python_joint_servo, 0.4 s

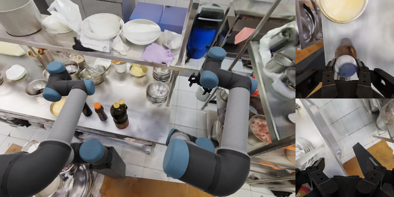R joints -204 -117 116 -90 -90 18, 332 -309 315, 2 0 -100, -66 -75 -1, 85. L joints -178 -110 125 -105 -90 -73, 329 456 225, 0 0 -100, 97 -25 0, 38. Camera -192 32 1047, 53 -3 -85, -3 -100 2
right.servo_j([-3.553, -2.038, 2.022, -1.567, -1.565, 0.309])
right.gripper.move(0.085)
left.servo_j([-3.103, -1.913, 2.179, -1.834, -1.572, -1.278])
left.gripper.move(0.038)

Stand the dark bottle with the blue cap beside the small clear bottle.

left.servo_j([-3.103, -1.911, 2.184, -1.840, -1.572, -1.278])
left.gripper.move(0.078)
